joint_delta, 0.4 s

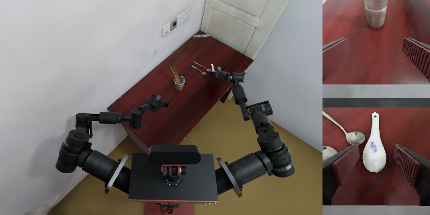R joints -49 68 96 -36 30 36 -3, 875 -387 26, 71 2 -71, 3 -100 1, 58. L joints 44 70 -24 -95 2 54 -74, 560 40 112, 67 -47 -58, -57 -82 1, 84. Camera -170 24 1293, 48 3 -88, 2 -100 -2

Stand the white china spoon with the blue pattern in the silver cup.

R501500504513529488465502 L500500500500500500500502
